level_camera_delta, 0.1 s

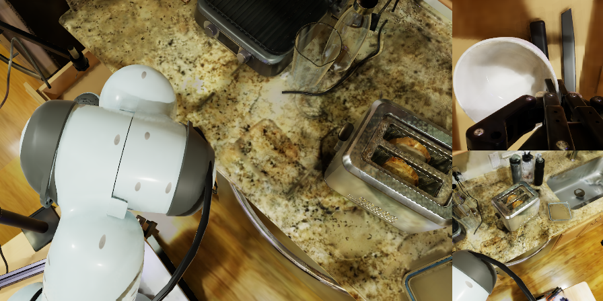R -241 1106 327, 10 99 7, -67 11 -73, 6. Camera 1018, 0 96 28, 100 0 0

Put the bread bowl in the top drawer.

R502524527503499502494
